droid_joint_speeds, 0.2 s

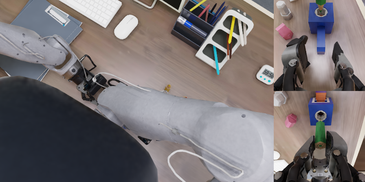R joints 32 -100 -42 -110 -149 -17 -40, 225 33 132, 0 0 -100, -99 16 0, 19. L joints 18 -36 33 -90 65 -24 35, 239 119 64, -14 -88 -46, -99 15 0, 41. Camera 194 -44 967, 15 9 -98, 54 -84 0

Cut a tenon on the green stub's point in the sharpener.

[-0.16, 0.02, -0.03, 0.02, -0.14, -0.08, -0.01, 1.00, 0.06, -0.10, -0.01, 0.06, -0.03, 0.07, -0.03, 0.65]
